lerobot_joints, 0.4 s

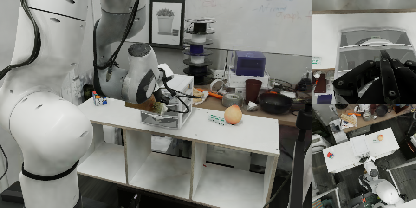R joints -23 17 20 -146 -4 197 -2, 592 -6 97, 57 7 -82, -3 100 7, 0. Camera -369 -379 561, 86 33 -40, 36 -93 0
{"j1.pos": -22.9, "j2.pos": 16.7, "j3.pos": 19.5, "j4.pos": -145.7, "j5.pos": -4.3, "j6.pos": 196.8, "j7.pos": -2.3, "grip.pos": 1}

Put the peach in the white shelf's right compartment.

{"j1.pos": -28.7, "j2.pos": 11.6, "j3.pos": 21.8, "j4.pos": -154.9, "j5.pos": -7.5, "j6.pos": 200.9, "j7.pos": 0.3, "grip.pos": 46}
